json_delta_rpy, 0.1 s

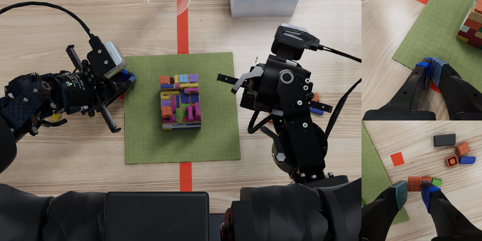R 258 -141 67, 28 -10 -96, -34 -94 0, 14. L 315 85 13, 38 -70 -61, -88 -48 0, 0. Camera -15 -2 849, 29 1 -96, -3 -100 -1

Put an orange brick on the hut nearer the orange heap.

{"right": {"position": {"x": -3.2, "y": 16.6, "z": 9.0}, "rotation": {"roll": 0.2, "pitch": 0.2, "yaw": 3.1}, "grip": 0.00}}
